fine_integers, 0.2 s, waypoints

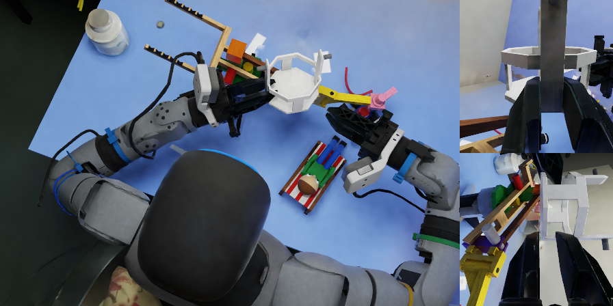R 259 -97 240, 24 95 -18, 20 13 97, 14. L 263 10 242, 56 -79 26, -83 -51 24, 16. Camera -14 -32 1008, 20 8 -98, 36 -93 0
25885,-9651,24037,4788,23195,19790,1386,26328,1009,24216,14129,-5170,16159,1563

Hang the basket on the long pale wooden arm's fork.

25913,-9669,24013,4795,23213,19755,1361,26546,2149,25131,13960,-4827,16647,0
